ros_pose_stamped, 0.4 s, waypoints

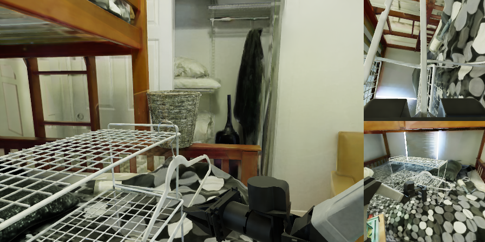R 493 249 200, 97 21 -11, -7 -20 -98, 8. Camera 58 520 512, 85 -50 -18, -50 -86 0
pose: {position: {x: 0.4935, y: 0.2493, z: 0.1995}, orientation: {x: -0.620, y: 0.414, z: -0.464, w: 0.479}}
gripper: {position: 0.0078}

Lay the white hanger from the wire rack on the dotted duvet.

pose: {position: {x: 0.4580, y: 0.1736, z: 0.1952}, orientation: {x: -0.625, y: 0.413, z: -0.462, w: 0.475}}
gripper: {position: 0.0000}
